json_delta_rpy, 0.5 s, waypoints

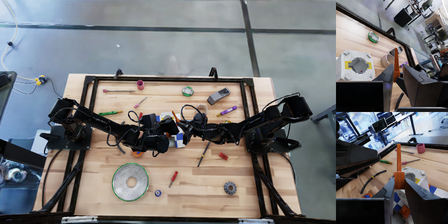R 32 -52 166, 47 84 -27, 74 -54 -40, 13. L 30 -1 203, 74 -56 -38, -17 -70 69, 13. Camera -314 6 1024, 42 0 -91, 1 -100 1

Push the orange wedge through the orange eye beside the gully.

{"right": {"position": {"x": 0.0, "y": -0.1, "z": 0.0}, "grip": 0.00}, "left": {"position": {"x": -14.0, "y": 10.7, "z": 7.2}, "rotation": {"roll": 0.2, "pitch": -0.1, "yaw": 0.0}, "grip": 0.15}}
